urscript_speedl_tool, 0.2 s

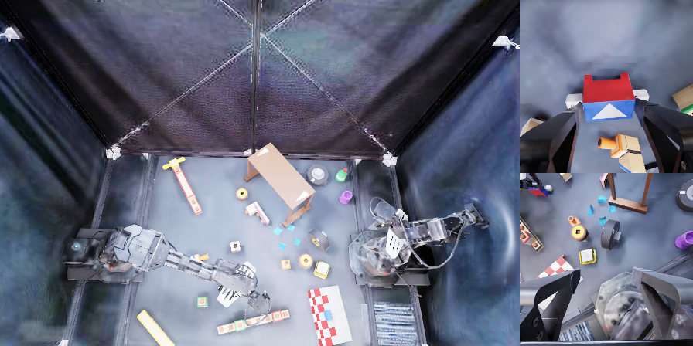R 373 991 248, -52 85 12, 49 17 85, 61. L -60 1200 138, -20 97 15, -62 -1 -79, 50. Camera 1245, 3 91 42, 100 -3 0

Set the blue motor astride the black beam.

speedl(in_tool([0.000, 0.000, 0.000, 0.00, 0.00, 0.00]), a=5) # right
rq_move(0) # right
speedl(in_tool([-0.004, 0.003, -0.051, 0.02, 0.03, -0.03]), a=5) # left
rq_move(100) # left
